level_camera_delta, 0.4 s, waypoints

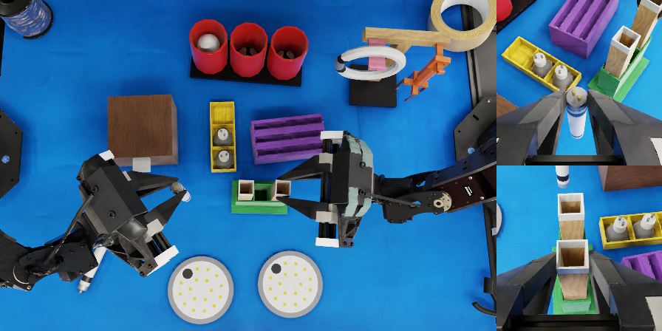R 75 622 77, -84 54 7, 7 -2 100, 21. L -74 586 72, 67 57 48, 58 0 -81, 14. Camera 757, 4 98 17, 100 -4 0

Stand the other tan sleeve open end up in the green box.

R504520500501499500495 L500500500500500500486
